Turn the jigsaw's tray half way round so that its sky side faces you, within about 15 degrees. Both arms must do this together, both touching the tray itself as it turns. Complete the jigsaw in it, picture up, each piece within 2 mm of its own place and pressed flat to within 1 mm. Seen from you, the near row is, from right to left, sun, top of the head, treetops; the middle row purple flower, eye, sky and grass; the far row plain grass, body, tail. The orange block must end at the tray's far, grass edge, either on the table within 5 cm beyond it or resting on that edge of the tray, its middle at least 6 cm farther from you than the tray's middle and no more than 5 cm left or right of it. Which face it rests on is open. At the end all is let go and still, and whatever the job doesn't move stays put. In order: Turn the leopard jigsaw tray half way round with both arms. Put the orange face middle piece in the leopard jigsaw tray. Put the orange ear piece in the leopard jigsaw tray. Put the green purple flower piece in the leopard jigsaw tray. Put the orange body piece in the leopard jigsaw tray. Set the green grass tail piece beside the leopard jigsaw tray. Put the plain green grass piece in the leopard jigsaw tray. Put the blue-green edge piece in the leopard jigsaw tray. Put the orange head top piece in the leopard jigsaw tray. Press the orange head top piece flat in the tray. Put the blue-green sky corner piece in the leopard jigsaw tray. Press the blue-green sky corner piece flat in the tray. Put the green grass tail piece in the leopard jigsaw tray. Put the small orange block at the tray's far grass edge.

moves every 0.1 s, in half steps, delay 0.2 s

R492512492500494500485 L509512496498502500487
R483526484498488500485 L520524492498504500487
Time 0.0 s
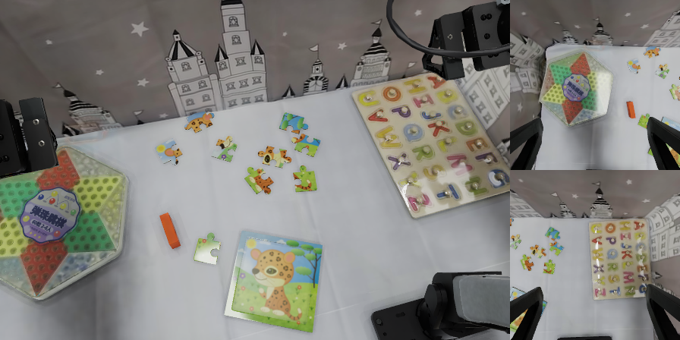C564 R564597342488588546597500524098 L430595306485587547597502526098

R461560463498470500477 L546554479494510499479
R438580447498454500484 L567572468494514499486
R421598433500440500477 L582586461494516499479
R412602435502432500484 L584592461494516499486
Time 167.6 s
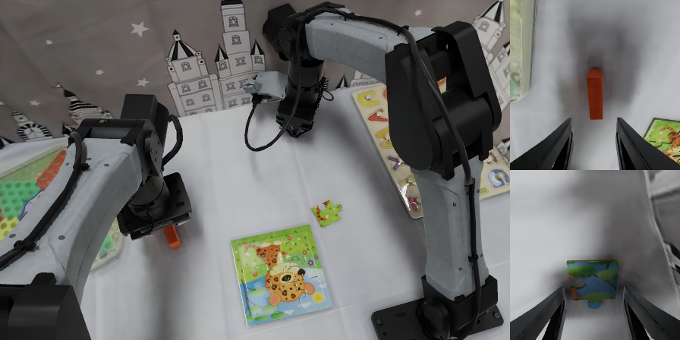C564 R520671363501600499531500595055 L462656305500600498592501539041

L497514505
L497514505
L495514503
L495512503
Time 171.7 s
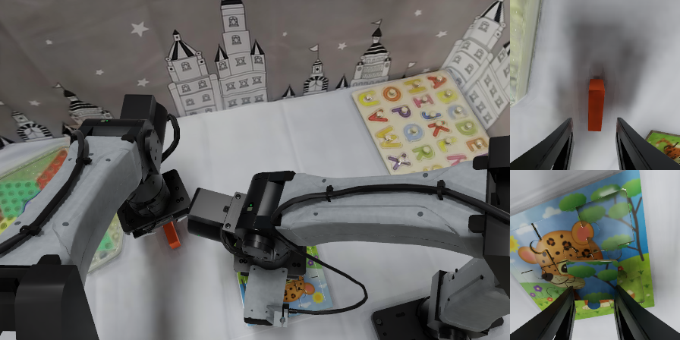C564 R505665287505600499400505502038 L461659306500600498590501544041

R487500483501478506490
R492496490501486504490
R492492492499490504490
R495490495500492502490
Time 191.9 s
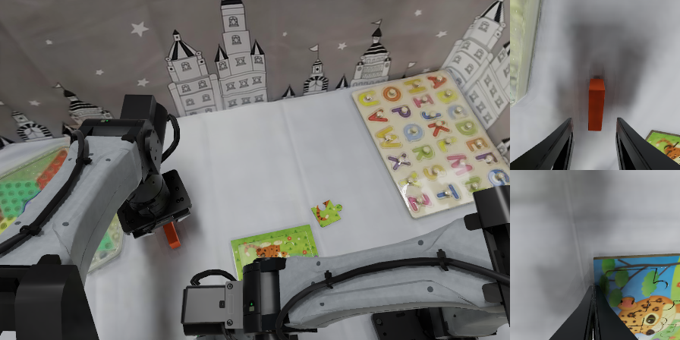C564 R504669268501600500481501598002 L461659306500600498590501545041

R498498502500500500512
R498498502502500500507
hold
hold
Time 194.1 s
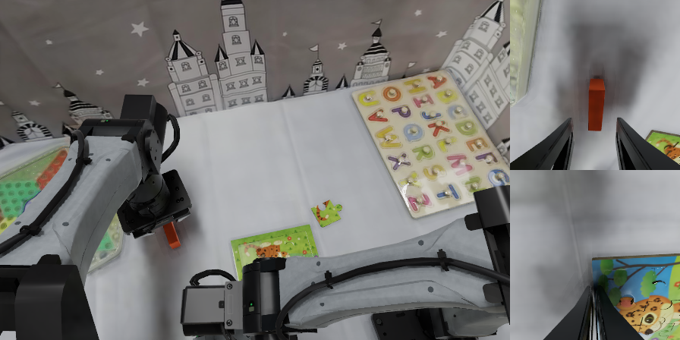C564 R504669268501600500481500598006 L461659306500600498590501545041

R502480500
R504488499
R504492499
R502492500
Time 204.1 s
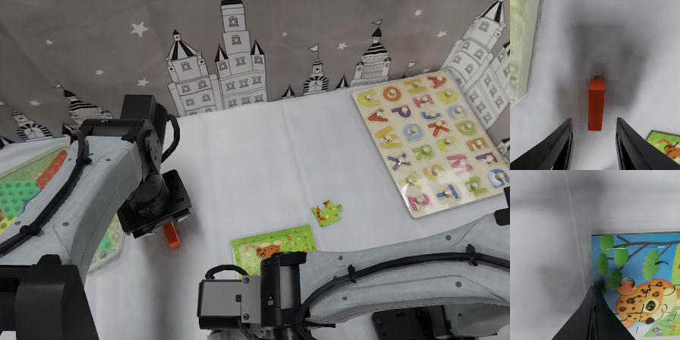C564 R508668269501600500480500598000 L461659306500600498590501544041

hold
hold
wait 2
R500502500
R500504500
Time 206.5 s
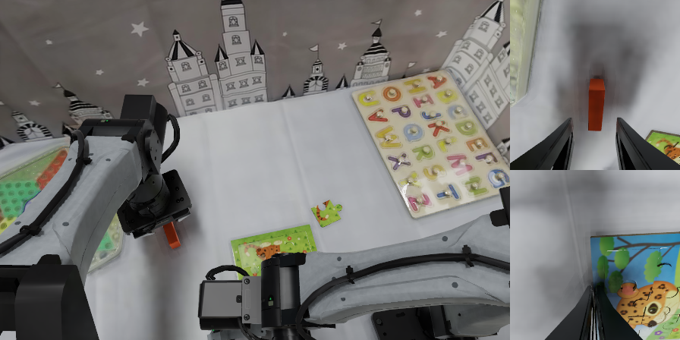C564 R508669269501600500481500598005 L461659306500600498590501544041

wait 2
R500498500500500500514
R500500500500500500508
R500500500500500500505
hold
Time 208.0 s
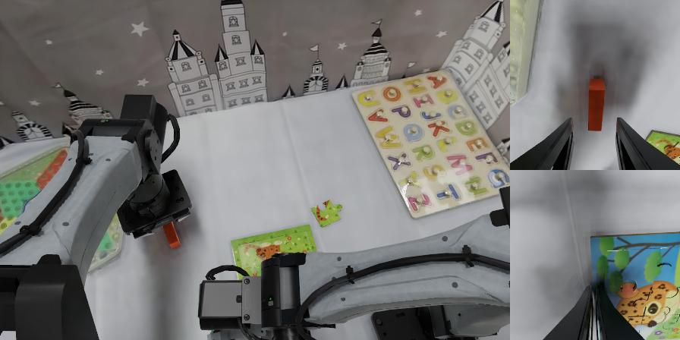C564 R508669269501600500481500598007 L461659306500600498590501544041

hold
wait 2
R500498500500500500514
R500500500500500500509
R500500500500500500506
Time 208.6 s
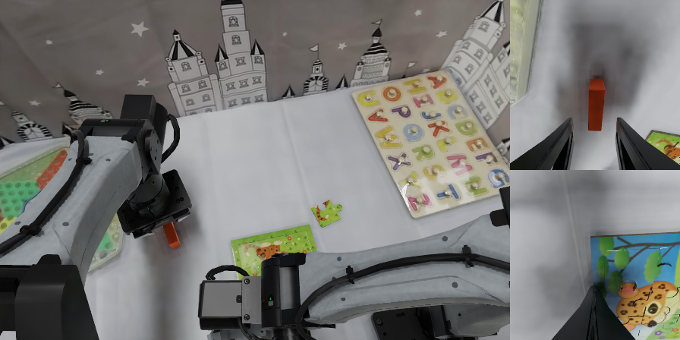C564 R508669269501600500481500598000 L461659306500600498590501544041

hold
hold
hold
hold
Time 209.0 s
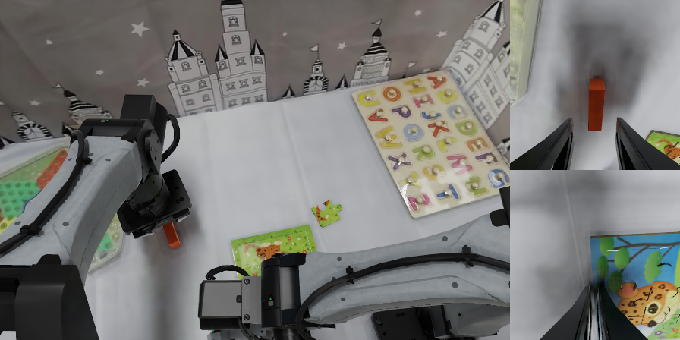C564 R508669269501600500481500598009 L461659306500600498590501544041

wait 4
R500498500500500500491
R500500500500500500491
hold
hold
hold
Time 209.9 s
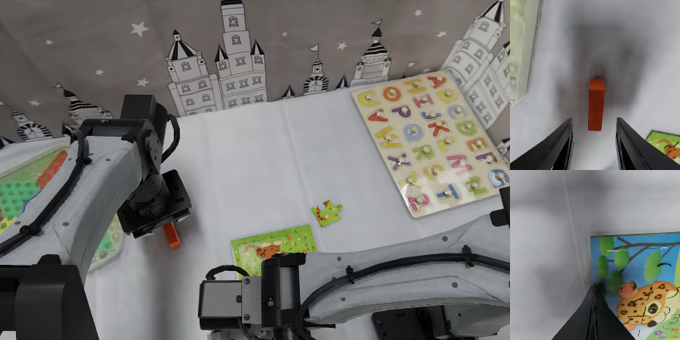C564 R508669269501600500481500598000 L461659306500600498590501544041

R500500500500500500514
R500500500500500500511
R500500500500500500508
hold
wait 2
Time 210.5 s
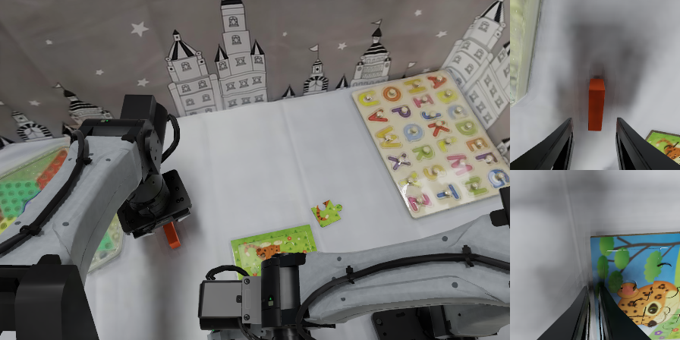C564 R508669269501600500481500598012 L461659306500600498590501544041

hold
hold
hold
hold
R500498500500500500495
R500500500500500500495
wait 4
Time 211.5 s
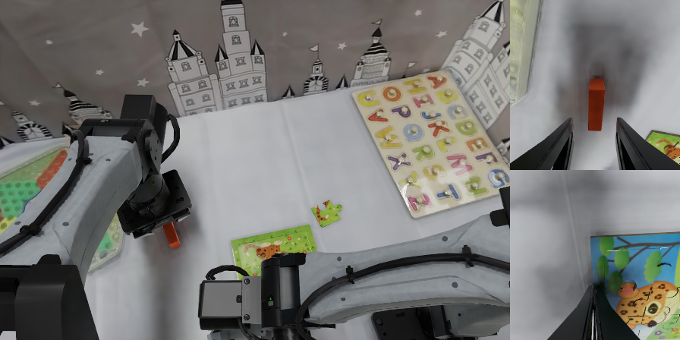C564 R508669269501600500481500598003 L461659306500600498590501544041

R500500500500500500511
R500500500500500500511
R500500500500500500507
hold
hold
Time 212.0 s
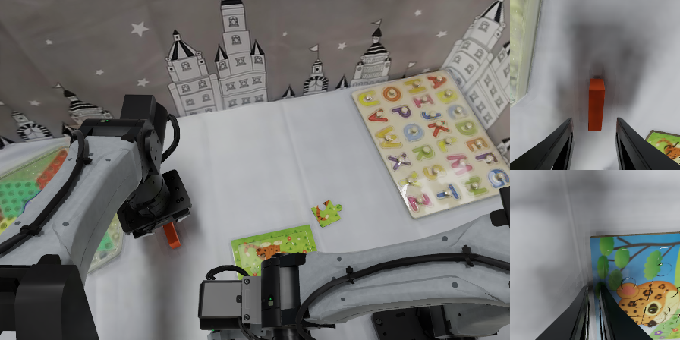C564 R508669269501600500481500598013 L461659306500600498590501544041

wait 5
R500498500500500500495
R500498500500500500495
R500494500
R500492500
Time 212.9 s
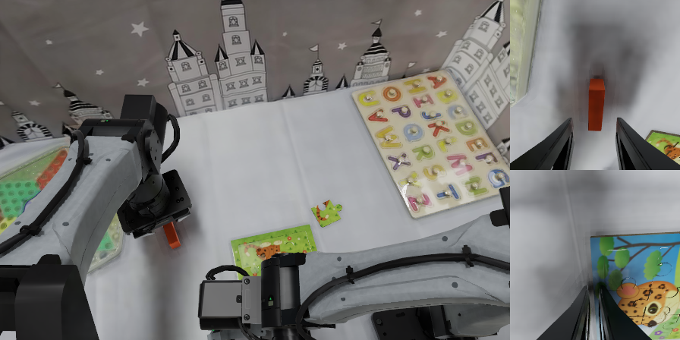C564 R508669269501600500481500598012 L461659306500600498590501544041

R500482500
R498474500
R496474501
R490476500
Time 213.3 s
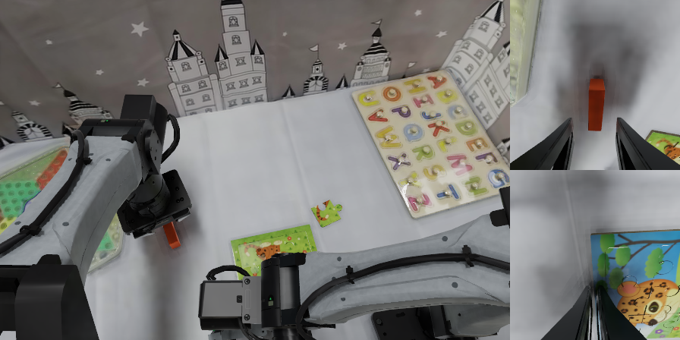C564 R509669269502600500481500598008 L461659306500600498590501544041

R490480500
R490480500
R490482500
R488482499499500506500
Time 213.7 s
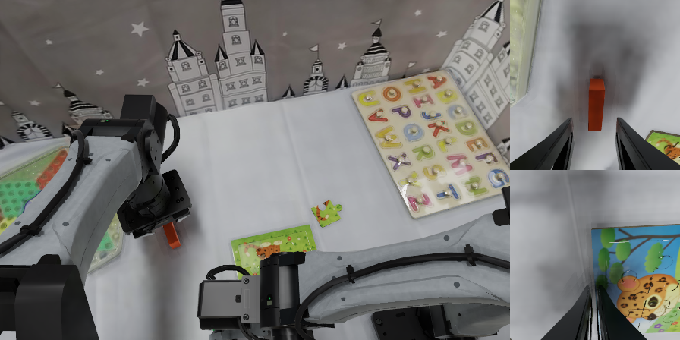C564 R509668269504600500481501598008 L461659306500600498590501544041

R490484500
R494490501
hold
hold
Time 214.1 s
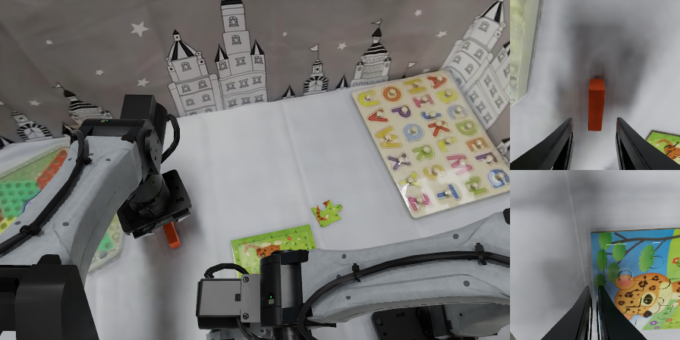C564 R508666269501600500481500598008 L461659306500600498590501544041

hold
hold
hold
R505482513500498502512
R512462527499496504512
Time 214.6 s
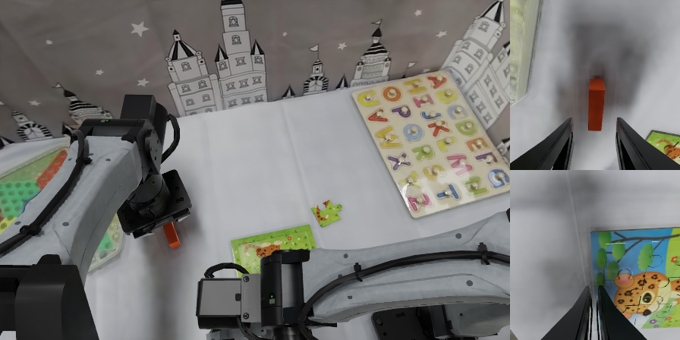C564 R508666269501600500481500598008 L461659306500600498590501544041

R533458565498490508521
R550466591498484510515
R570486612496476509521
R586508613494468507514
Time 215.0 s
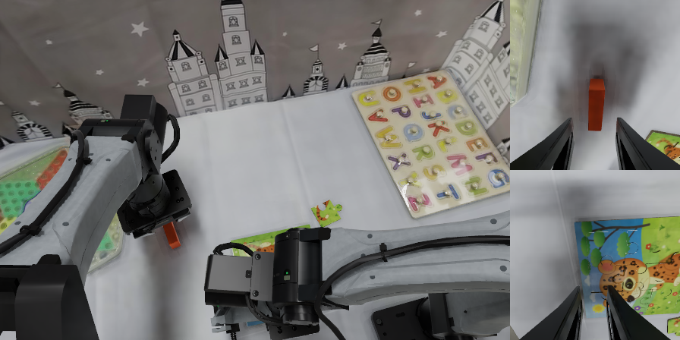C564 R509660276496600500482499598029 L461659306500600498590501544041

R586516611492460507515
R579516608492456510509
R568524601491452514505
R561536595488452516500
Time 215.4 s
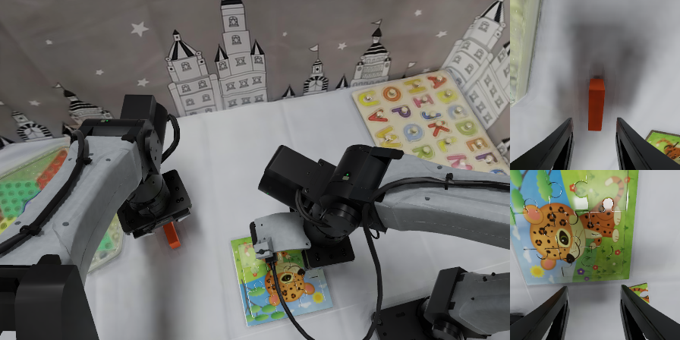C564 R522658299491600500480498598052 L461659306500600498590501544041

R540546568489456514500
R518542549493460515500
R494524525499468514500
R485512511499478512500
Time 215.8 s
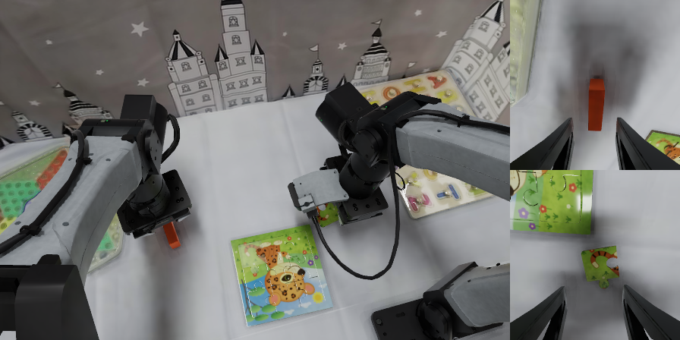C564 R535663315488599493469503595054 L461659306500600498590501544041

R485506503498486510500
R487506501496492507500
R490508500497496505500
R492508498495498505500
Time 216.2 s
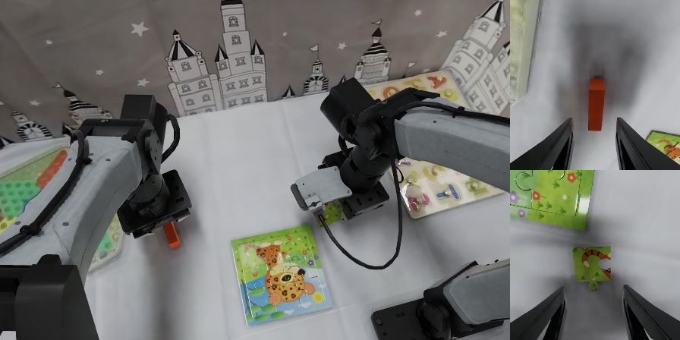C564 R534664317485599493459500591054 L461659306500600498590501544041

R495508497495500503500
R497504497
hold
hold
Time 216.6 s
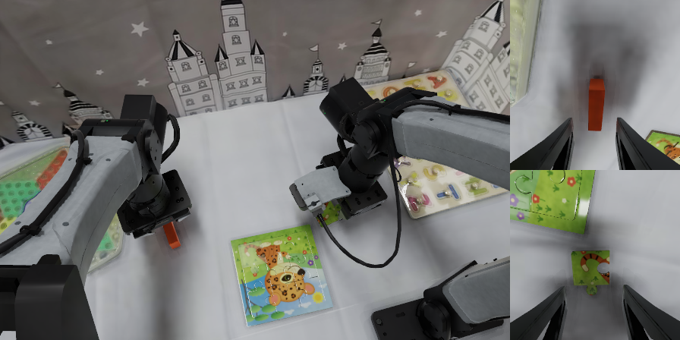C564 R534665317484598492457501590054 L461659306500600498590501544041

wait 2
R502512498
R503524497
R505530495500498500500
R508534490
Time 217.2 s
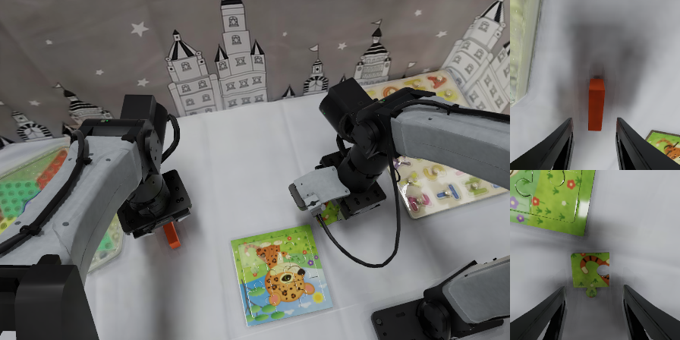C564 R533665317483598491457501590054 L461659306500600498590501544041

R508530490
R506524491
R506518491
R506516489
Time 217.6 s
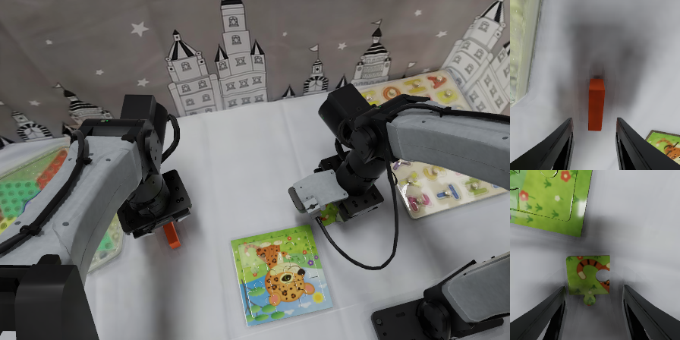C564 R533669317482598492457500590054 L461659306500600498590501544041

R507514487
R509512488
R509512486
R509512486
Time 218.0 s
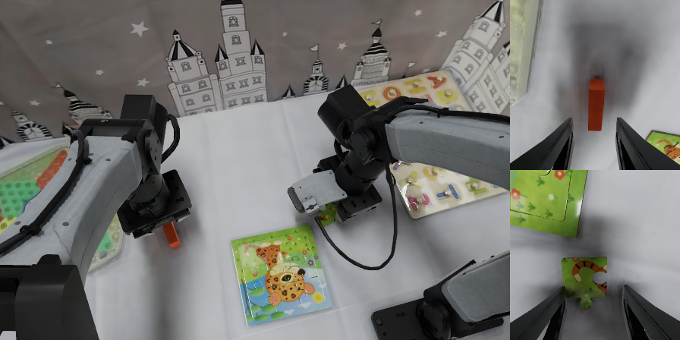C564 R533669318482598493457499590054 L461659306500600498590501544041

R509510488
R506506489
R506504493
R506504493
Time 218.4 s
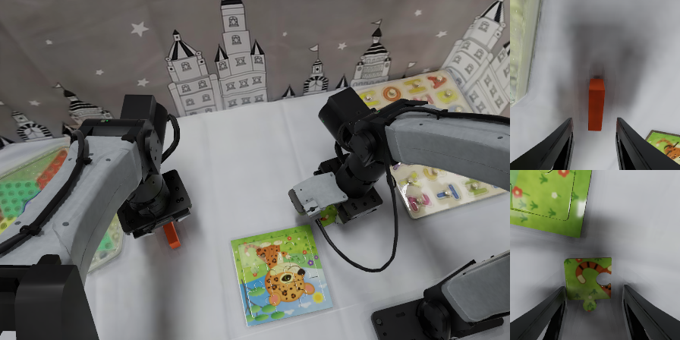C564 R533670317482598492457500590054 L461659306500600498590501544041

R506504493498500498472
R506504493498500498472
R503504497500500498485
R503502497500500498489
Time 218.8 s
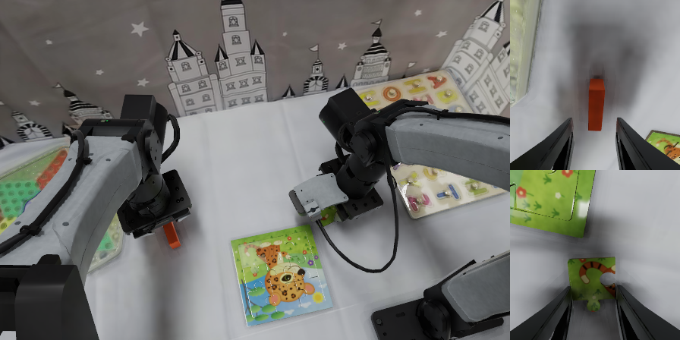C564 R533670316482598491457500590040 L461659306500600498590501544041

R503484497498500498489
R505466497498500498489
R497444493498508498490
R489422495502516498490
R466428495506544501490
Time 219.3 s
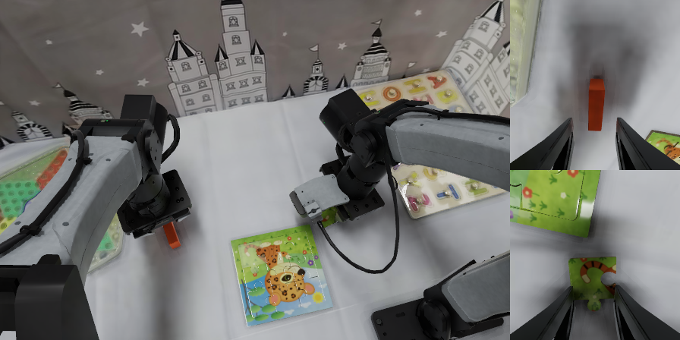C564 R534670315483598489457503590038 L461659306500600498590501544041

R451448483506568501490
R439470470502592498490
R437484468500610498490
R434488475504622499490
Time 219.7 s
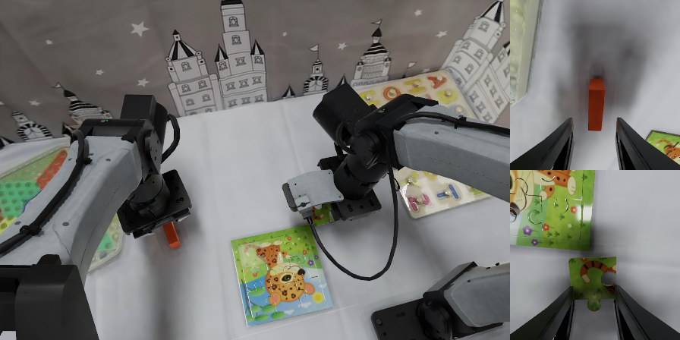C564 R529662312481598493473502596038 L461659306500600498590501544041

R430486482508630500490
R427482488510634502490
R424482489511636505490
R422480493513638505490
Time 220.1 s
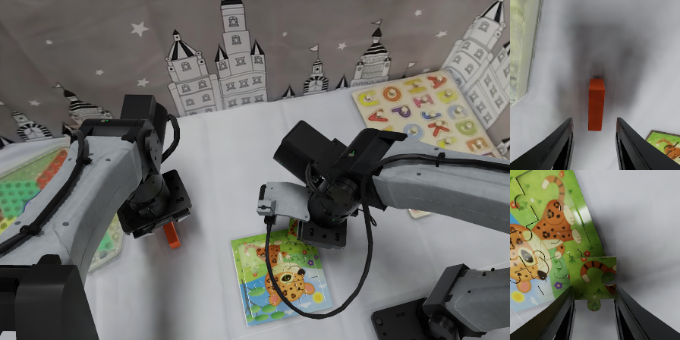C564 R520662303485599500521504598038 L461659306500600498590501544041

R413478495515636507490
R413486497517634508490
R419500496516630510490
R439510499515606507490
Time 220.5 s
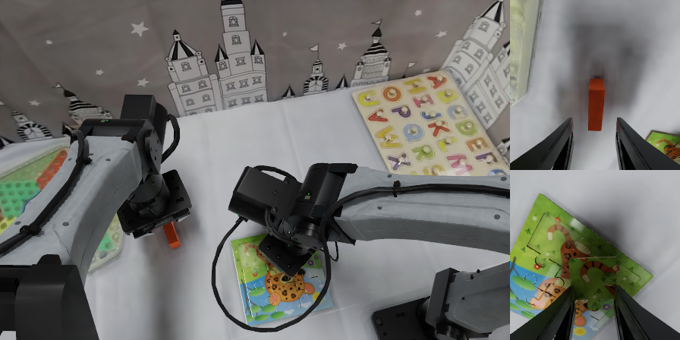C564 R510663296492599508571500571038 L461659306500600498590501544041

R454510504515584507490
R462498512516556510490
R464490515516534512490
R470486516514520511490
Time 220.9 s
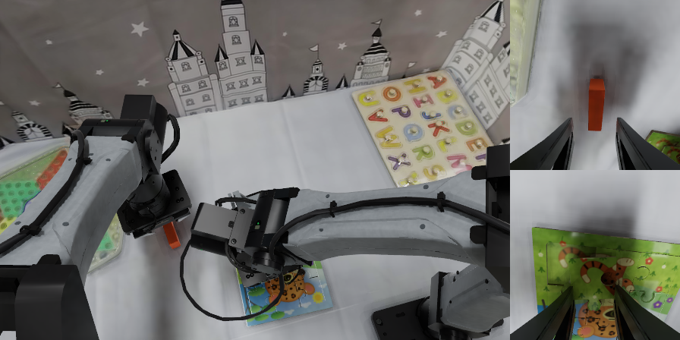C564 R504668293500599512594496535038 L461659306500600498590501544041

R472484516512512511490
R474484517512508509490
R474484515512504509490
R474484515512504509490
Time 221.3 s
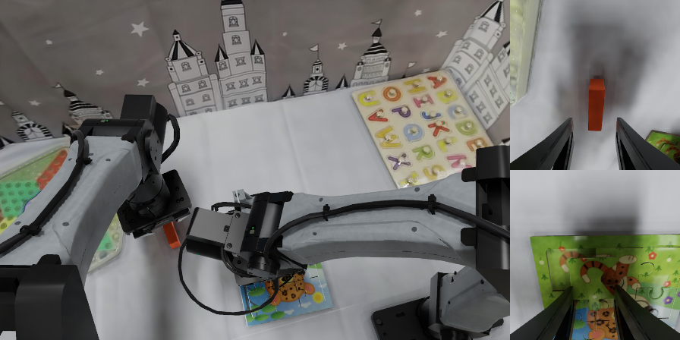C564 R503669292500599514597497522038 L461659306500600498590501544041

R474484515513502507490
R477486513511502506490
R481488512509502506490
R492494508505502503490
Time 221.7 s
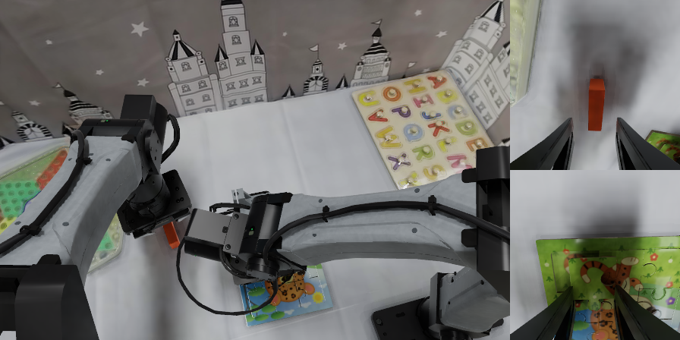C564 R502668293499599516598498521038 L461659306500600498590501544041

R497498503
hold
hold
hold
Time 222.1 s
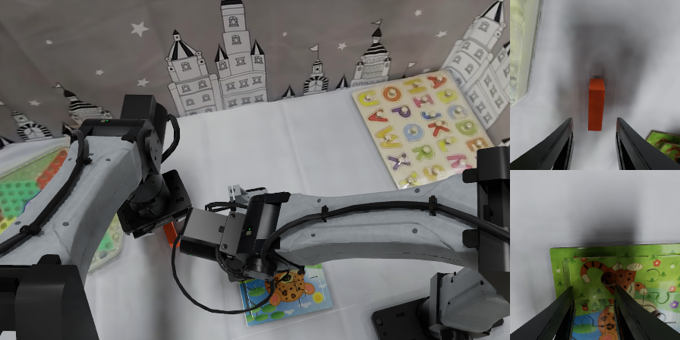C564 R500667294497598520598499520038 L461659306500600498590501544041

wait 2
R498502498
R495504495
R493506494
R491508494
R493506496
R493506496
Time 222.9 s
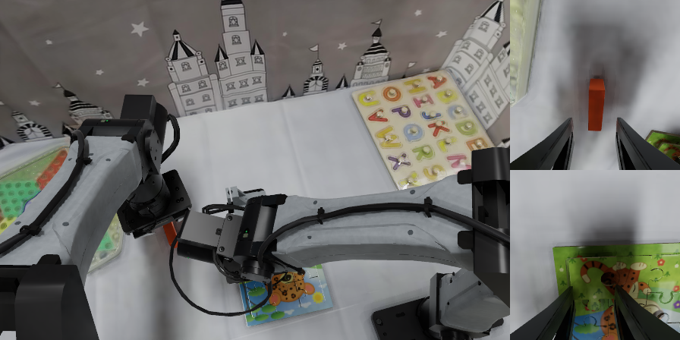C564 R499667294497598520598499521038 L461659306500600498590501544041

R495502497
R496502499
hold
hold
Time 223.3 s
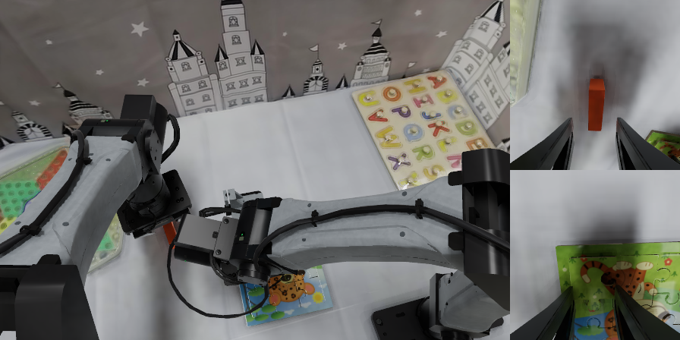C564 R498668293497598519598499521038 L461659306500600498590501544041

hold
R500500500500500500514
R500500500500500500513
R500500500500500500510
hold
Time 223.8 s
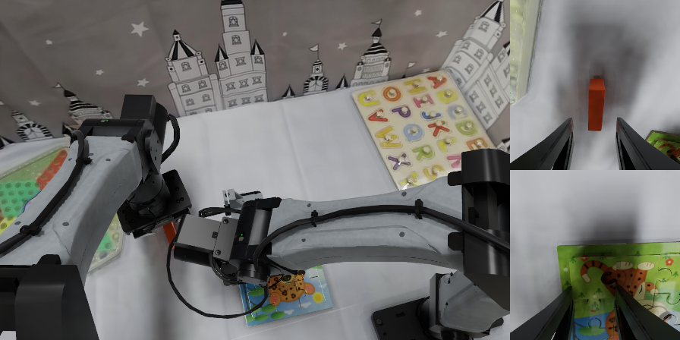C564 R498668293497598520598499521045 L461659306500600498590501544041

hold
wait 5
R500482500 L500506500500502500500
R500462500 L500510498
R509442504498504500500 L502526498500506500500
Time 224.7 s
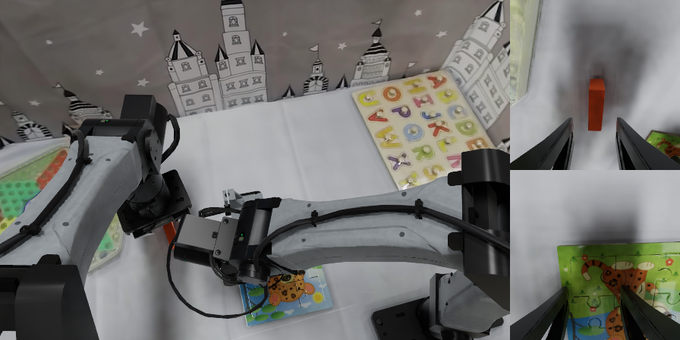C564 R498668293497598520598499521050 L461659306500600498590501544041

R525428510496508499500 L503542497500506500500
R563428530494526499500 L503542497500508500500
R594434547490540498500 L502538500500506500500
R625458565484554497500 L501526506502506498500
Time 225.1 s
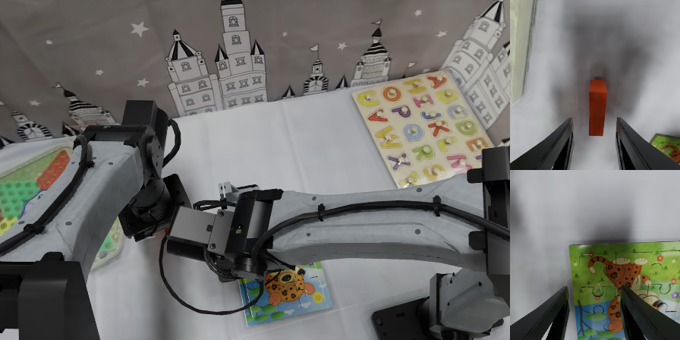C564 R497661294496598520598500519050 L461662305500600498590501544041

R641482564481560494500 L501522506
R653502558477562495500 L501516504
R650508554476562497500 L502512500
R642504554477560501500 L502510500500502500466
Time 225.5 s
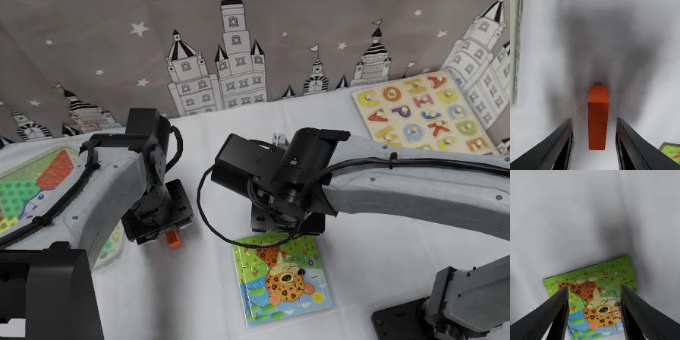C564 R513653308500599517599502489050 L461665305500600498591501542041

R632502552478556505500 L502508498498502500466
R625500548480552508500 L502508498498502500483
R618498542481548510500 L501508496498502500492
R584494527484534509500 L501490496498500500492
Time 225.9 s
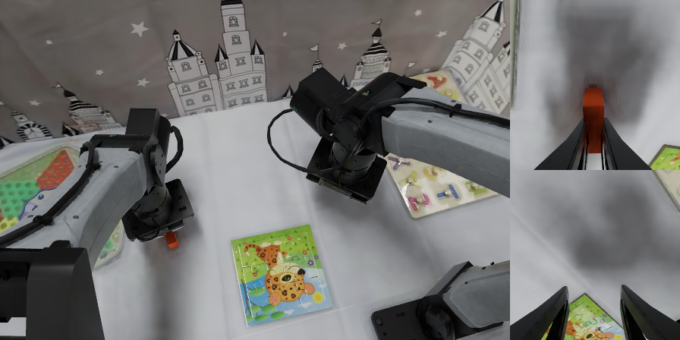C564 R536654322504600508587500451050 L461665306500600499591500542015

R554490516486520509500 L501470496498500500492
R520492502490506508500 L503452497
R506494491492498507500 L502436498498502500490
R501498486493496505500 L516444503502518498490
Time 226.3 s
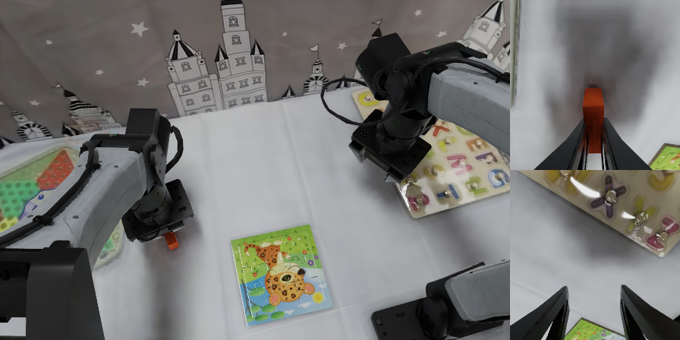C564 R551653330503600503573500432050 L461665305500600498591501541015

R499498485493496505500 L531458501502534498490
R499498487493498505500 L553472500500560500490
R499498487495498503500 L569478505502580500490
R500498490 L577480513502594498490
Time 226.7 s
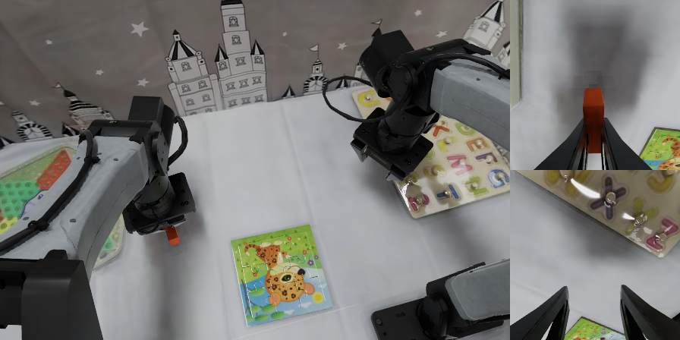C564 R551653329502600501574500432050 L464660306500600497595501532015

R499498494 L577484513502600498490
R501498496 L577488513500602500490
L577488513500604500490
L579488513500606500490
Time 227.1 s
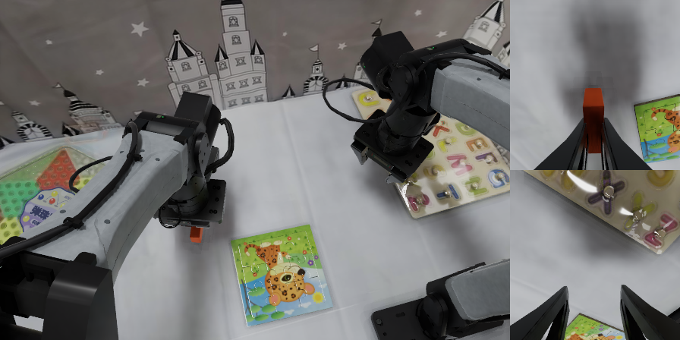C564 R551653328501600499574499433050 L476658307500600498599500486015

L579488513500606500490
L579488513500606500490
L579488513500606500490
L573490512500600500490
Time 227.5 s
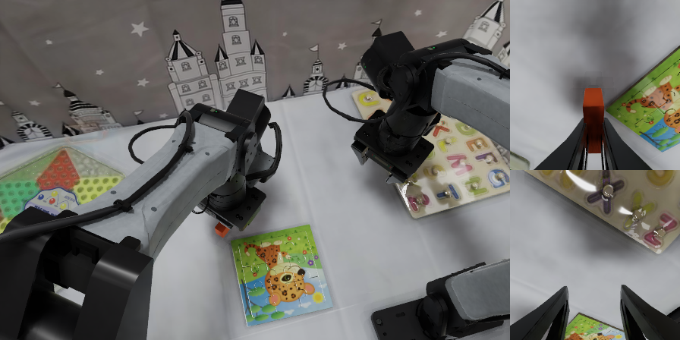C564 R551653328501600499574499433050 L490658309499600498578499437015

L567490511500594500490
L546500506500572500490
L530508505500552500490
L512516503500530500490
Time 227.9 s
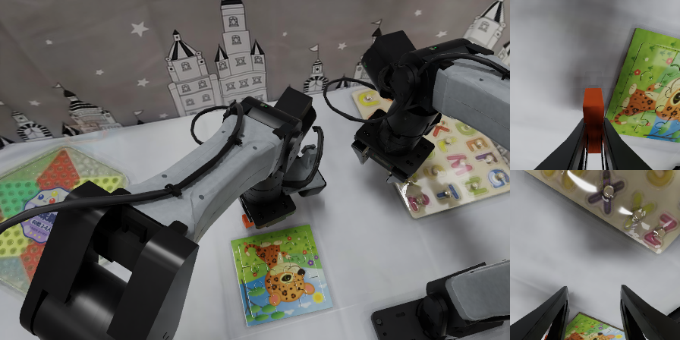C564 R551652328500600500574499433050 L502659311499600498539499408015

L507522506502516498490
L505516507502508498490
L503510505
L503502505
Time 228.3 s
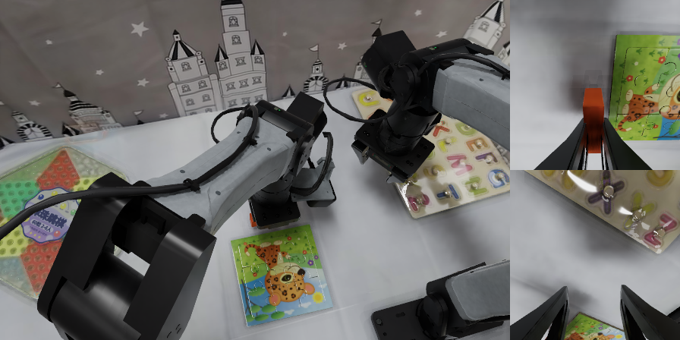C564 R551652328500600500574499433050 L504661310498600498523498403015

L503498503
hold
hold
L502506502
